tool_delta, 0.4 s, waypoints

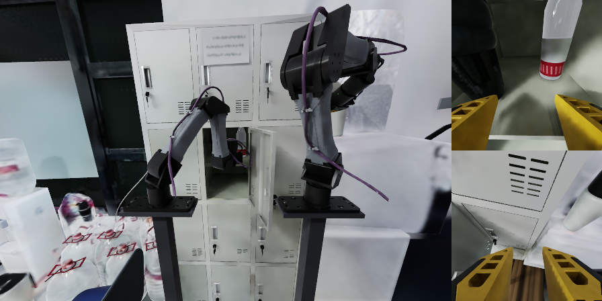R 401 -6 635, -5 49 87, 98 -13 13, 38. L 23 235 853, 2 12 99, 100 3 -2, 80. Camera 274, -1 23 97, 100 3 0

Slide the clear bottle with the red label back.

R478417510541477485467 L524540548456503502499
